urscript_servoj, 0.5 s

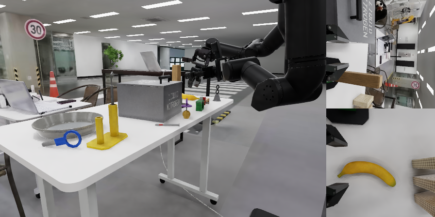R joints -49 -24 12 -63 -87 89 -59, 554 -291 96, 27 1 -96, -4 -100 -3, 71. L joints 4 1 -46 -116 3 26 54, 430 -23 181, 98 11 -19, 11 -99 2, 41. Camera -48 826 240, 59 -78 -23, -80 -60 0
servoj([-0.8502, -0.4230, 0.2020, -1.0930, -1.5133, 1.5449, -1.0256]) # right
rq_move(85) # right
servoj([0.0619, 0.0109, -0.8011, -2.0211, 0.0566, 0.4515, 0.9391]) # left
rq_move(158) # left

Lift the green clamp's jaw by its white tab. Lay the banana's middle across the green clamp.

servoj([-0.9745, -0.4580, 0.3468, -0.9323, -1.5790, 1.5141, -1.0157]) # right
rq_move(87) # right
servoj([-0.0482, 0.0101, -1.0974, -1.7092, 0.2263, 0.2340, 1.2277]) # left
rq_move(159) # left
